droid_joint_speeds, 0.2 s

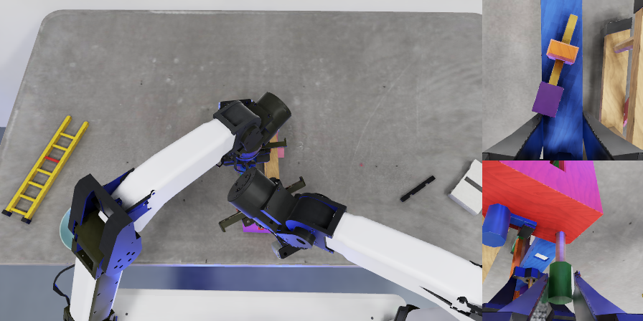R joints 60 88 72 -43 17 -154, 245 1 166, 48 25 -84, -48 88 -1, 16. L joints -44 119 106 -63 -13 -49, 357 14 111, 29 0 -96, 11 -99 3, 26. Camera 13 15 839, 41 1 -91, 2 -100 0

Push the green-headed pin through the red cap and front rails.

[0.01, 0.01, -0.11, 0.11, 0.02, 0.01, 1.00, 0.00, -0.01, -0.02, 0.01, 0.01, 0.03, 1.00]
